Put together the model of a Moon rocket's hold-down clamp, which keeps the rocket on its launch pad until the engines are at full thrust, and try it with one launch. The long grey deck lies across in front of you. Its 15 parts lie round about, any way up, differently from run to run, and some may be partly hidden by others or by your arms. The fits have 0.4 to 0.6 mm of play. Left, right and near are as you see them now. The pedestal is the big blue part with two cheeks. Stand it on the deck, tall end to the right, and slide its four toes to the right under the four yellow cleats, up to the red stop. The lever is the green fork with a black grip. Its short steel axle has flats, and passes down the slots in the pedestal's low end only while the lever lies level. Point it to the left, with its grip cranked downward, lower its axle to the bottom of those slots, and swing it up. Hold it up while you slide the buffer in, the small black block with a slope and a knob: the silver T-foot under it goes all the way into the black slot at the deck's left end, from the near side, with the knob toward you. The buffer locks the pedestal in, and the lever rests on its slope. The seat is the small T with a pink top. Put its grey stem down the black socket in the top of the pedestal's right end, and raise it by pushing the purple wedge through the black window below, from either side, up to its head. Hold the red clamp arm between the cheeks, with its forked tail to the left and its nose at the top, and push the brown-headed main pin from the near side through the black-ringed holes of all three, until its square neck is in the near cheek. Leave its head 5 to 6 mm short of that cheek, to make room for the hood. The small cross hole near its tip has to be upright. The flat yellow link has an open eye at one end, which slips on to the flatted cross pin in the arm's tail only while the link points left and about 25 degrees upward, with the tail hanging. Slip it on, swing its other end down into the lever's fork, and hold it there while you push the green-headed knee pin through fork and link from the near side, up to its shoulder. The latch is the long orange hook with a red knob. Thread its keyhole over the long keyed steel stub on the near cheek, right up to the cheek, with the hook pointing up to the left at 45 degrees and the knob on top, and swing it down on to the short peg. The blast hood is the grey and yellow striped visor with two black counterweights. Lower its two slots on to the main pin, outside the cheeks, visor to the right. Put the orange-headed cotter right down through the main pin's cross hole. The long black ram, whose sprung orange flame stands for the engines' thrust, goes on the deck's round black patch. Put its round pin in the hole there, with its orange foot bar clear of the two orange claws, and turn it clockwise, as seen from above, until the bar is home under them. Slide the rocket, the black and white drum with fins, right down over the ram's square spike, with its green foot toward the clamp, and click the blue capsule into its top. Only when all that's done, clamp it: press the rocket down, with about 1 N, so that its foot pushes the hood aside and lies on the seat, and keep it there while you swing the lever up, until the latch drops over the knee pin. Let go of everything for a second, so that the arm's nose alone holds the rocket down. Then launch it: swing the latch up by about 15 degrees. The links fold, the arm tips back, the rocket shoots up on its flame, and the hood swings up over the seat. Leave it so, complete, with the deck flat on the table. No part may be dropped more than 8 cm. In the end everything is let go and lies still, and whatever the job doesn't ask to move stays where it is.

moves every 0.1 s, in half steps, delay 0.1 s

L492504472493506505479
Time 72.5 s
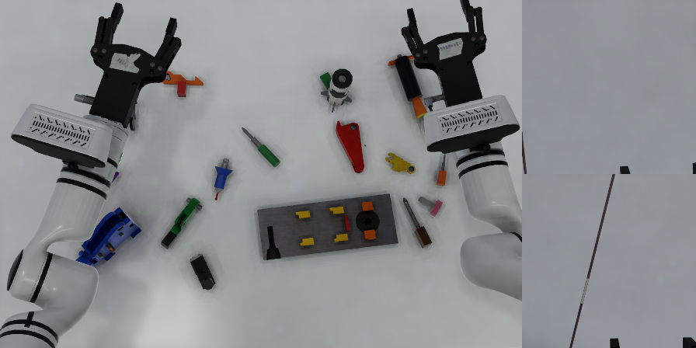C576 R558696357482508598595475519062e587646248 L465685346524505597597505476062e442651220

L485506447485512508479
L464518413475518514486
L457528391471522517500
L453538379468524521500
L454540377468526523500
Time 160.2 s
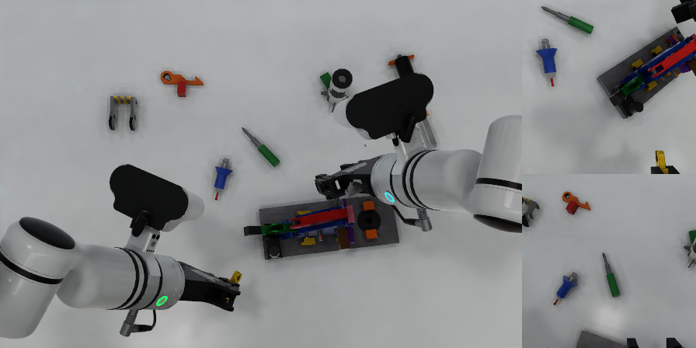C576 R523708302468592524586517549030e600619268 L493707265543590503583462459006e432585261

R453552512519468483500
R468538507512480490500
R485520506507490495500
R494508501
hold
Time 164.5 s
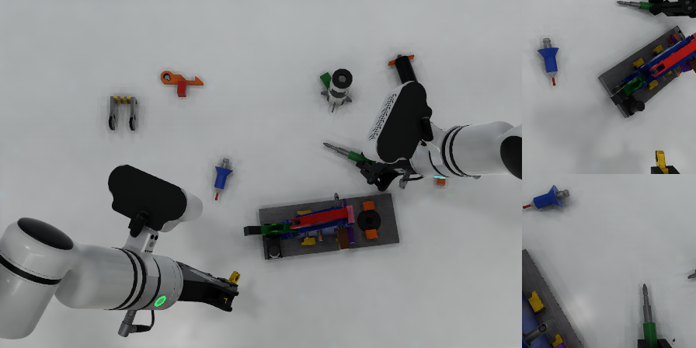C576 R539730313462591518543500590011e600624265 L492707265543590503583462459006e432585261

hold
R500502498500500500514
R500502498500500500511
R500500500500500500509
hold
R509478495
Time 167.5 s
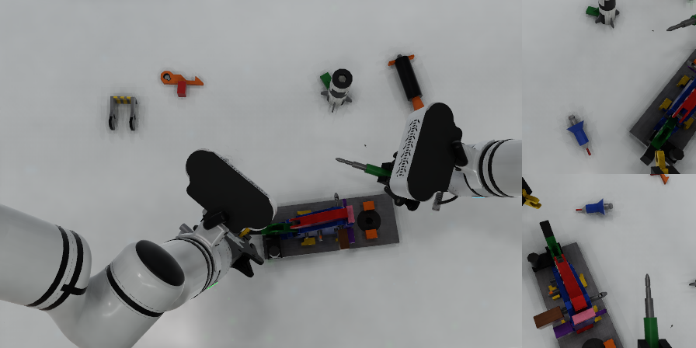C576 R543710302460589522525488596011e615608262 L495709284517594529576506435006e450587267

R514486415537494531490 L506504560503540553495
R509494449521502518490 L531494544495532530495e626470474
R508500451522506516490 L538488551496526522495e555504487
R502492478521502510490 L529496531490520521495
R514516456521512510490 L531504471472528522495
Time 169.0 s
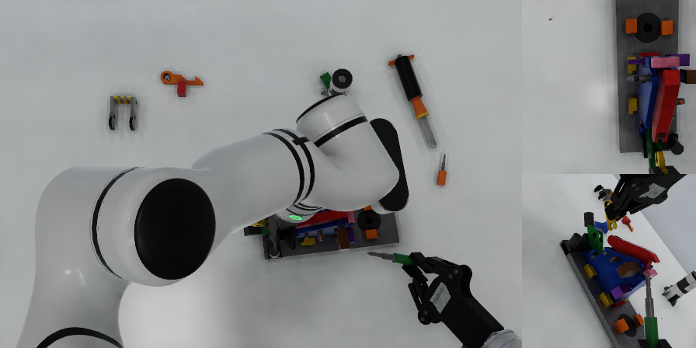C576 R551715276451550571538439569011e612636184 L504713287483598498514501401006e483598267

L503502496
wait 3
L502502498500500498495
L506504499499500496495
L506502501
L506502503
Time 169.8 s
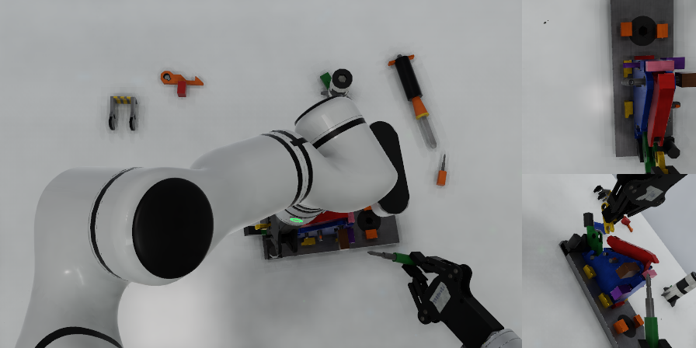C576 R551715277451550571538439569011e612636184 L505714286484599497514499401006e483598267

L506504501
L508504499
L508504499
L508502501
L510504502
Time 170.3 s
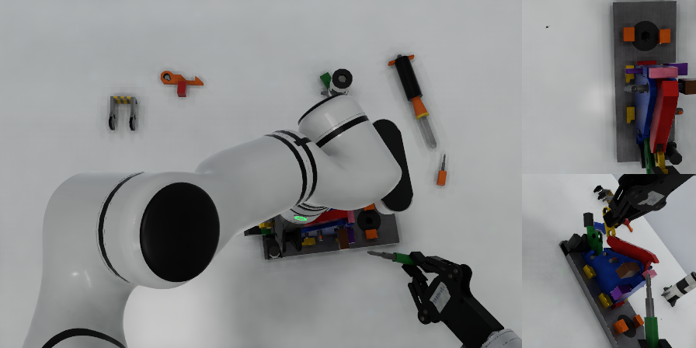C576 R551715277451550571538439569011e612636184 L507714286485599497514499401006e484600266

L514504502
L514506500
L514506502
L508504501
L504500501
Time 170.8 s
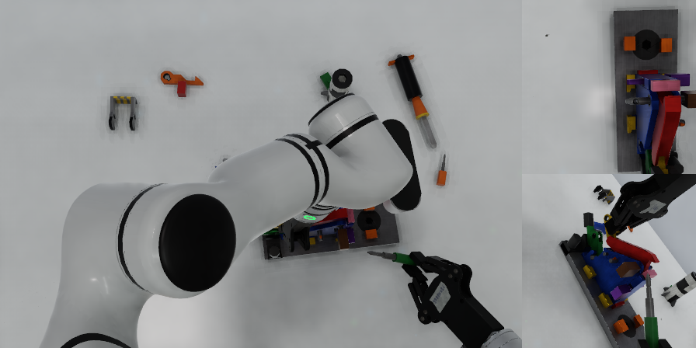C576 R551715277451550571538439569011e613636184 L509716287485599497515499401006e486602265

hold
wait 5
R509476497489506506490 L500500500501500496495
R517452495478510512490 L500500498501500492495
R529430497458520523490 L500500500502500486495
R541426497440530533490 L498502500503500482495
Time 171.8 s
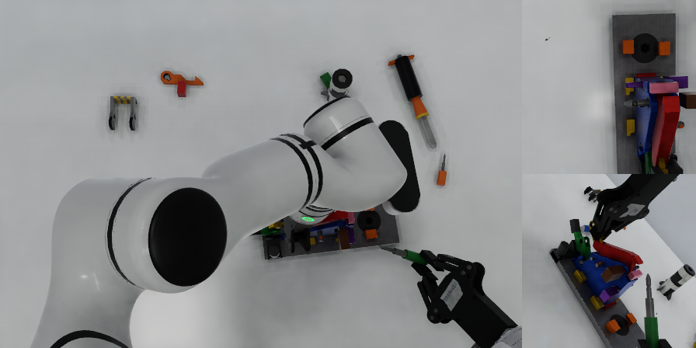C576 R554710276452556568548452574011e619631187 L510716286488599498514499401006e483600266

R537438522433530537490 L498502500504498478495
R533462544431530537490 L498502500504498478495
R474490532436528532490 L500502500502500478495
R414510504438528532490 L500502500502500478495
R378520465444524533490e470564568 L500502500504498478495
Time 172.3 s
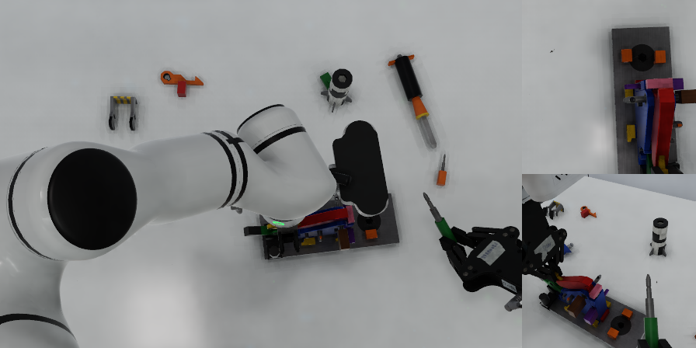C576 R556701281446573543576519562011e636616212 L509716287505600500514500401006e470596269

R382522452455520525490e461570540 L498502498503498480495
R392534429462516522490 L498500498501498480495
R392534421464516522490 L500500500502500478495
R397552436460520522490 L500500500504498478495
R394562454458520523490 L498502498504498478495
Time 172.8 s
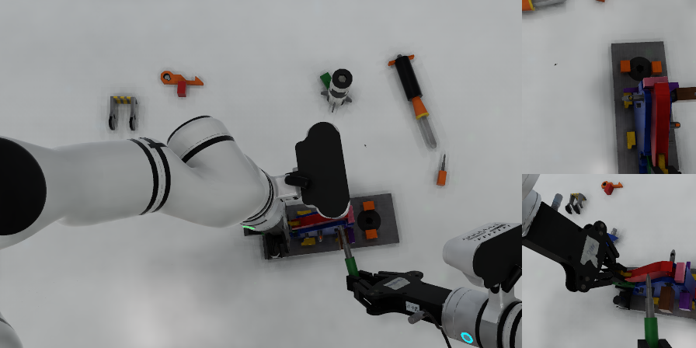C576 R528708267436573525576556533011e625634218 L509717287523597503514500401006e457597269

R409566477466516521490e439550534 L498500498502500478495e436526485
R424564493475512514490e448536546 L498500500502498478495
R453546512487506506490 L500500498501496480495
R471522526 L500502498501496480495
R488508522 L500500498502496478495
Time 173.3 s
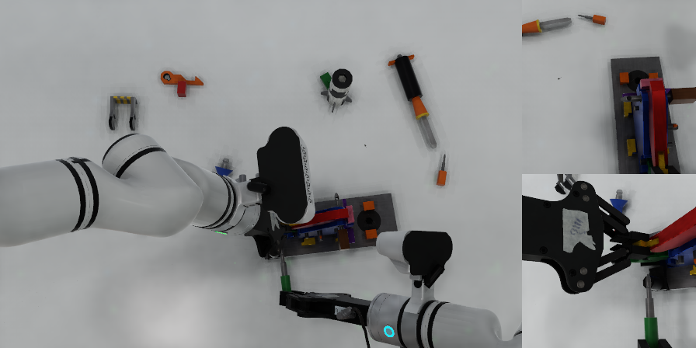C576 R510721264430569516571570510011e612645224 L510717287539592505512500401006e443604265

R494502509 L498500500502496478495
L498500500502496478495
L498502498499494480495
L498502498499494480495
L500504498501496480495
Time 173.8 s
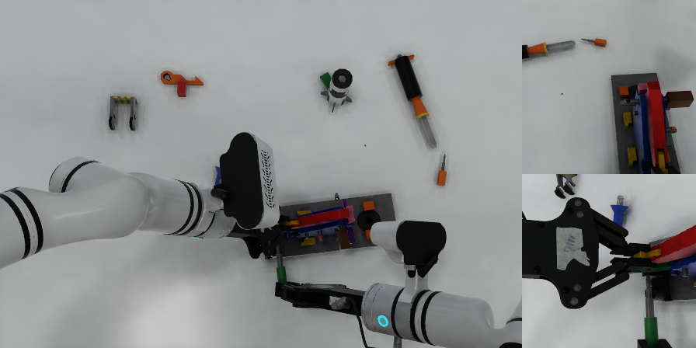C576 R509722266429569517571570511011e611645227 L510717287555583508512501401006e430615255

L500504498501496480495
R500500498 L501504496500496478495
L501504496500496478495
L501506496499496480495
L500504498499498480495
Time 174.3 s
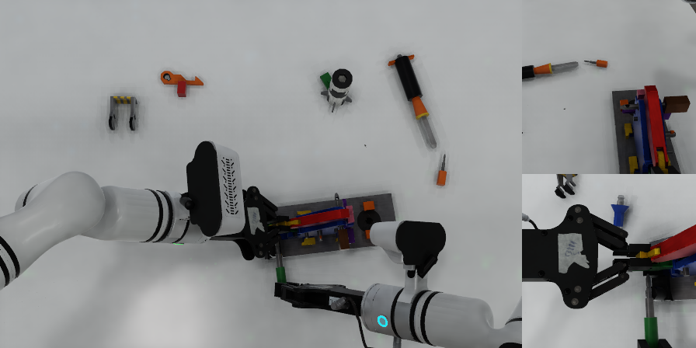C576 R509722266429569516571570510011e611645227 L510717287569572510513501401006e427628244

L500504498499498480495
L500504498499496480495
R500500500 L501506496499496480495
L500504498499496484495
L500504498500498490495
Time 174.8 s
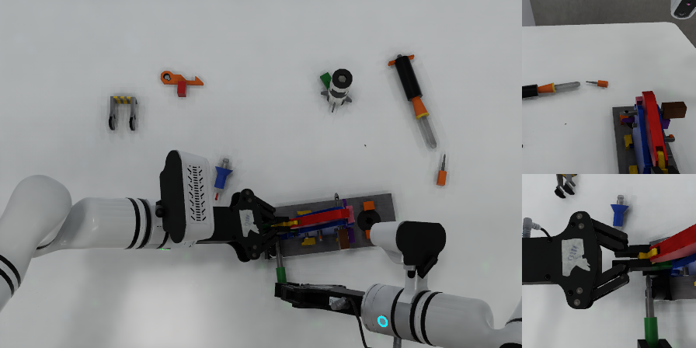C576 R509722266429569516571570510011e611645227 L510718287581558511513501401006e431637238

hold
hold
hold
hold
R502500502
R501500506 L500500500498500498495
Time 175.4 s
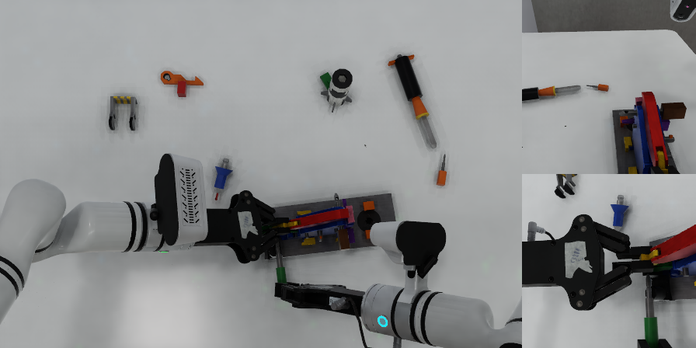C576 R509722266429569516571570510011e611645227 L510718287582556512514500401006e433639238

R501500508
R501500508
R501500508
R501500508
R501500508
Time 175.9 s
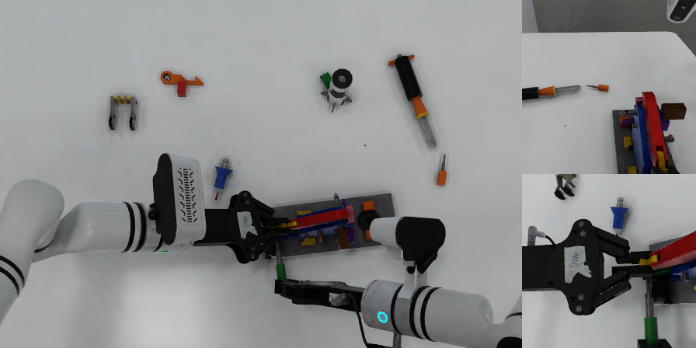C576 R509722267429569516571570510011e611645228 L510718287583555511514499401006e433639238

R500500510
R498500510
R499500508
R499498506
hold
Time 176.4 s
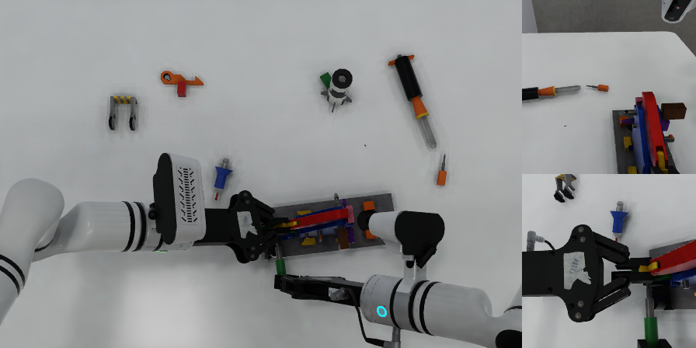C576 R509722269429569516571570510011e611645230 L510718287583555511514499401006e433639238

hold
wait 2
L500500500500500500514
R502500500500500502490 L500500500500500500508
L500500500500500500505
hold
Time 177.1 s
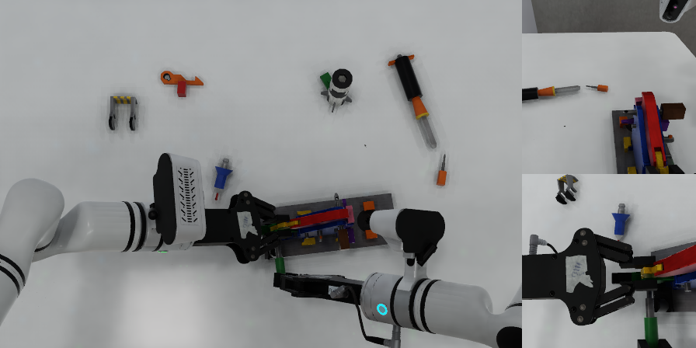C576 R509722269429568516570571510011e611645230 L510718287583555511514499401014e433639238

R499500504
R498500510
R498500514
R497500516
R498500512
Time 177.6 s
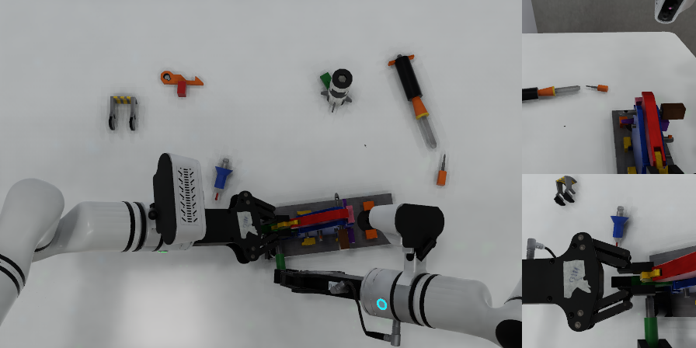C576 R509722271429569516570570510011e611644232 L510718287583555511514499401013e433639238

R498500512
R499500516
R499498516
R500500500 L500500500
R500500500500500500490 L500500500
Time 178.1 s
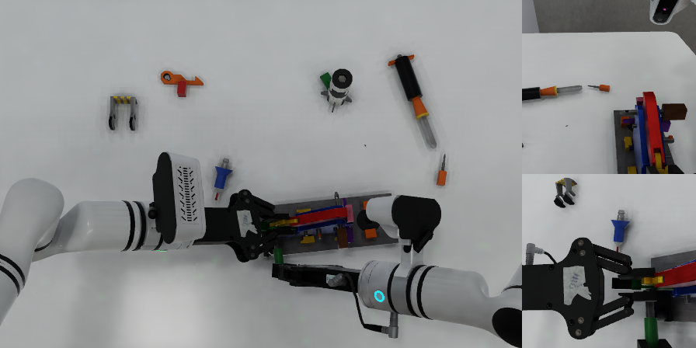C576 R508722272429569515570570510011e610644235 L510718287583555512514500401013e433639238

hold
hold
hold
hold
R500498500498502502490
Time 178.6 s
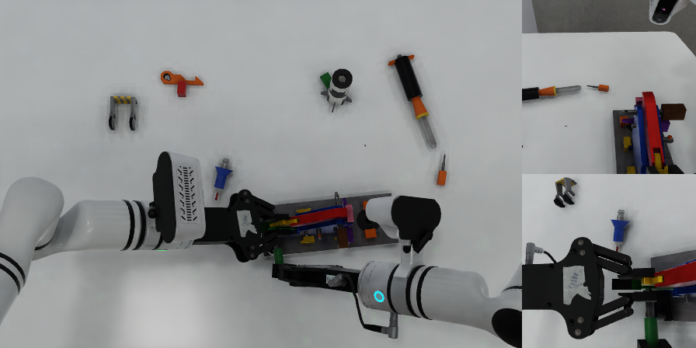C576 R508722272429569515570570510011e610644235 L510718287583555511514499401013e434639239

R500496500498504502490
R499498506
R498498512
R498498514
R499498508
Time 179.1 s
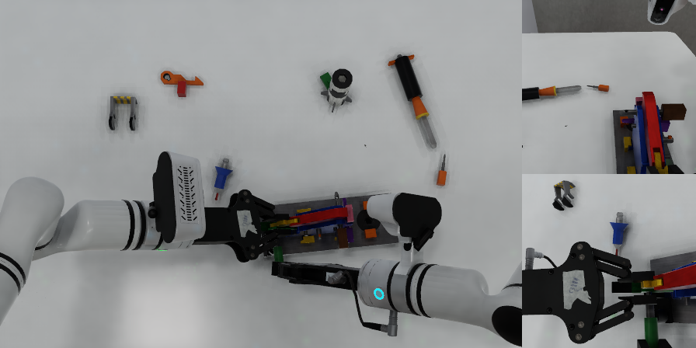C576 R508722273429569515570571508011e610644235 L510718287583555511514499401013e434639239

hold
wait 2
R499498506498502502490
R498498510
R499500508
hold
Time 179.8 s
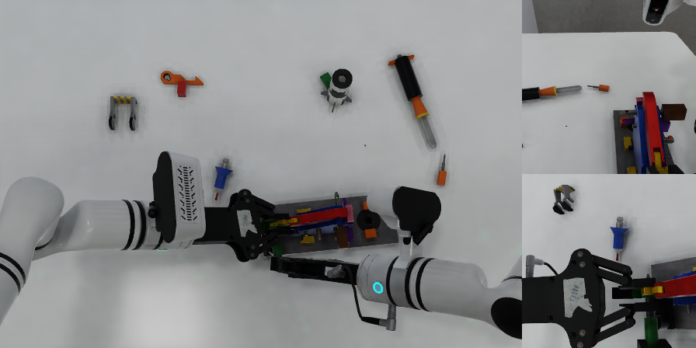C576 R507722275429568515570571507011e609643236 L510718287583555511514499401013e433639239

hold
hold
R502500502500500500514 L480486497
R502500502500500500508 L459472493500498502500
R502500502500500500506 L448470506479496515515
R501502496 L450474520461494530515
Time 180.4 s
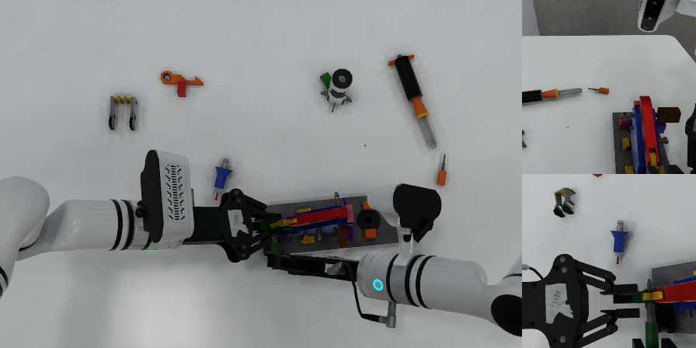C576 R507721276428568516570571507020e610643236 L506715286582557510515495401016e430635239

R520484491 L461472542461492540510
R538466488 L462482544462488546500
R555448487 L462488548469480550500
R563438484 L461492552475476553500
R546448467501484508495 L461494552485470552500
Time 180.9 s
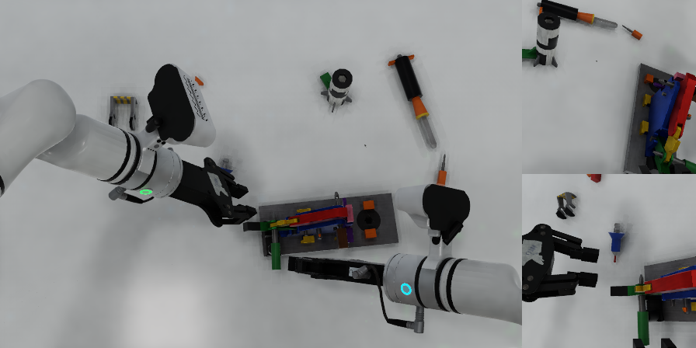C576 R516714274429568515570571507019e617639234 L495712294555583494538469413027e432616256

R526462454500470514495 L462496555493464552500
R518488465505478521500 L463500553507460546500e530444527
R509498483507492519500 L482498535512478524500e511470510
R503498480507498530500 L483498530513478520500
R497490483516500537500 L465508541522456526500
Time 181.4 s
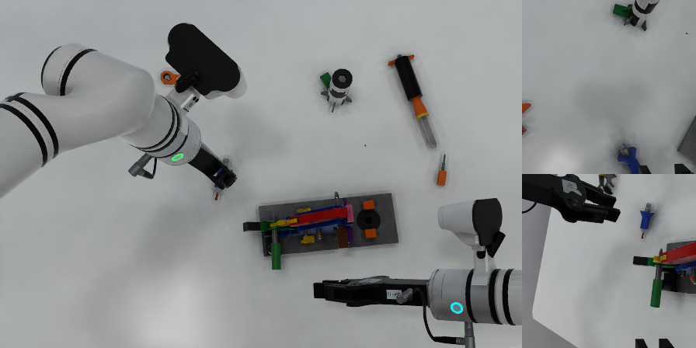C576 R520706265417555505554580524015e622636227 L487712305522597504572486432027e441603265

R501498484514510537500 L465508553534452526500
R500498490512510524500 L473508540534464514500
R501500496504506511500 L491504527526480504500
R500496500505506509500 L489510516524480502500e506512501
R498496500505504507500 L493510517520482499500e490528496
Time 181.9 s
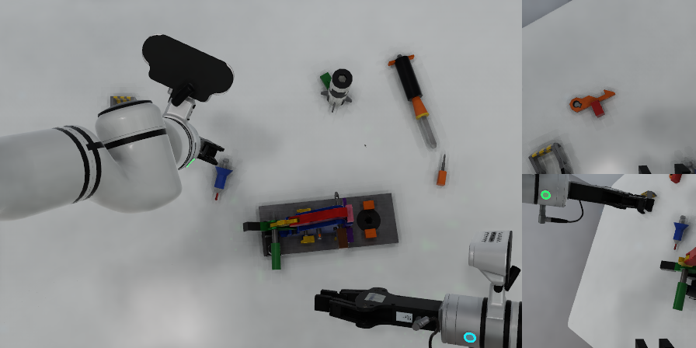C576 R520705262407535513537587533015e614644212 L478714316502594533592511463027e448595268

L483522517530476493500
L475526530543464485500
L470536521542466479500
L474542510535472475500
L475538504523480482500
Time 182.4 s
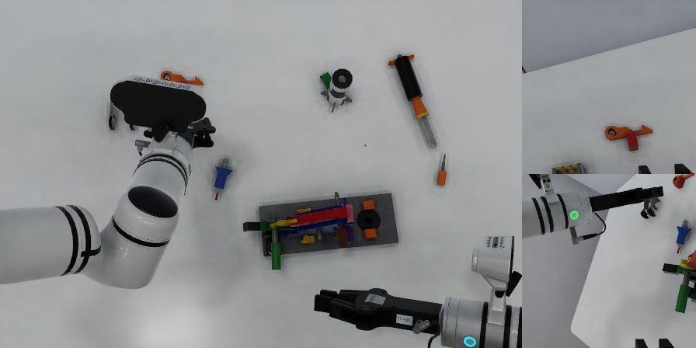C576 R520705262407533515536587534015e613645210 L474717325500578563599508490027e440613261

L480534501514486486500
L490520500505492493500
L495510495
hold
hold
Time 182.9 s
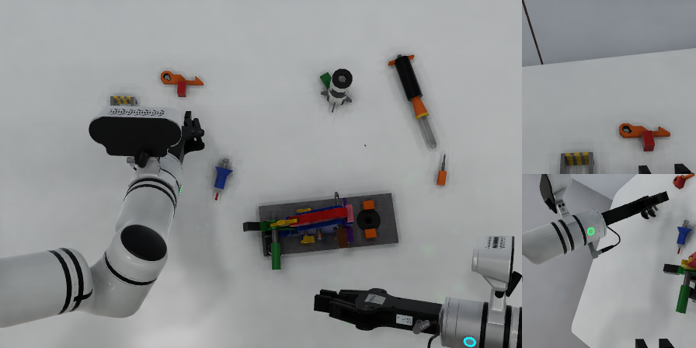C576 R520705262407533515536587534015e613645210 L471722326500572570600501499027e436625254

hold
L500508524500500500493
L500516549500500500493
L501524567502500500495
L503530569
L504530551
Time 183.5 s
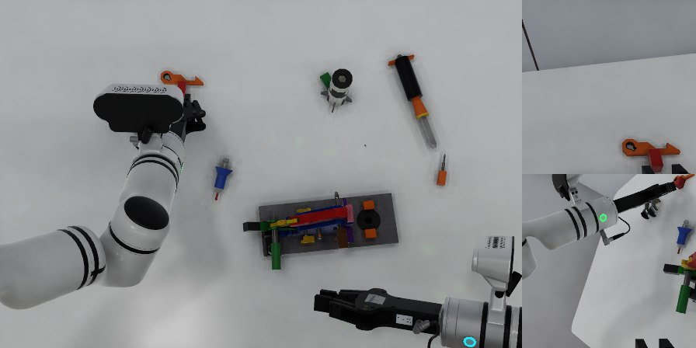C576 R520705262407533515536587534015e613645210 L470726335500572570600501499021e441627255

L504526535
L503518517
L501508506
L500502502500500500479
L502500500500500500479
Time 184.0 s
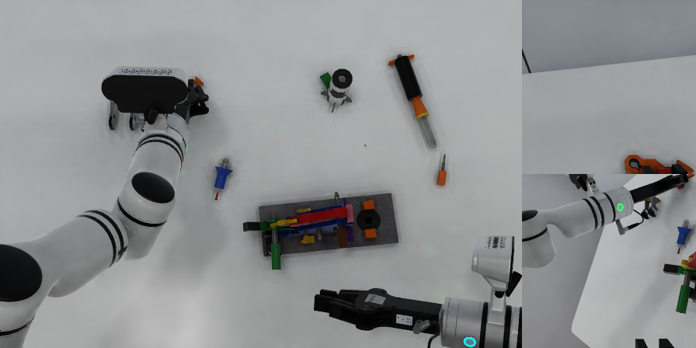C576 R520705262407533515536587534015e613645210 L471731342500571570600501499017e449631255

L502500500500500500489
L502500500500500498489
L500500500500502498489
hold
L496500499
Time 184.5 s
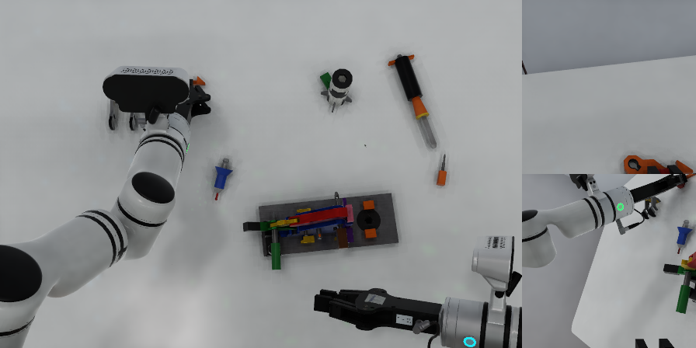C576 R520705262407533515536587534015e613645210 L471731342501571570600500498012e449630255

hold
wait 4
L500476500
L500450498
L513432470502520500490
L529432438502538500490
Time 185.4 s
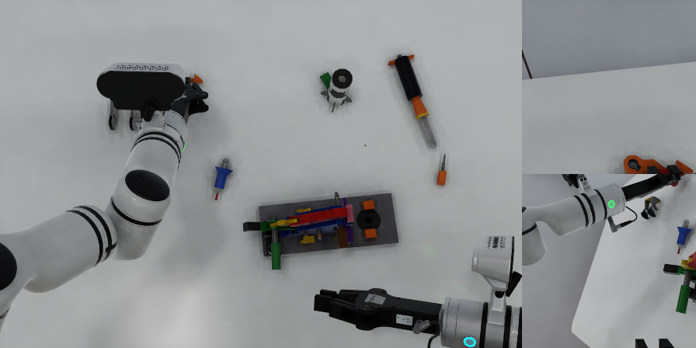C576 R520705262407533515536587534015e613645210 L472725340503571570600500496012e443626256

L531448402502548498490
L533456390507554497490
L536468380509556495490
L534474380511556496490
L535482376513556496490
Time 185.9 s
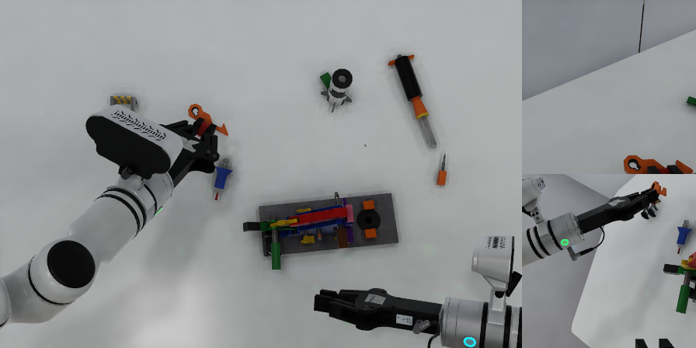C576 R520705262407533515536587534015e613645210 L484711317537565566587500450012e421621242

L533488376515554494490e471590300
L531498373518550491490e528618282
L534504370518548487490
L546502370519546481490
L549500378524546480490
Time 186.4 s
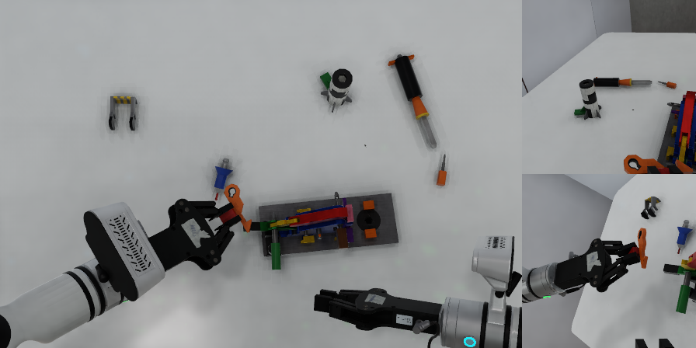C576 R520705262407533515536587534015e613645210 L494708286570551549550513414012e419638204

L542508395523540482490
L537512411521534483490
L529514438514522488490
L521514459510514491490
L511504484505506495490
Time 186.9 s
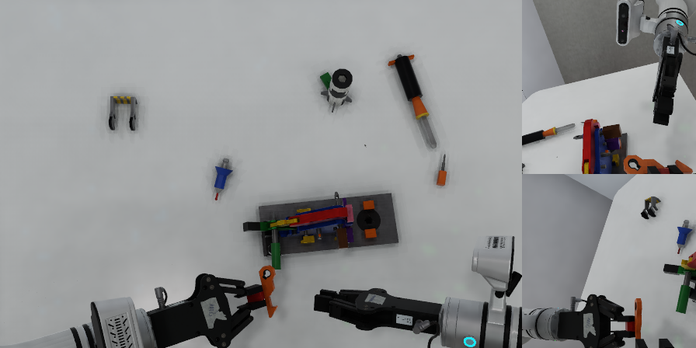C576 R520705262407533515536587534015e613645210 L503710263588534532524526406012e429646198

L505500497
L504498503
L504498503
L504498503
hold
hold
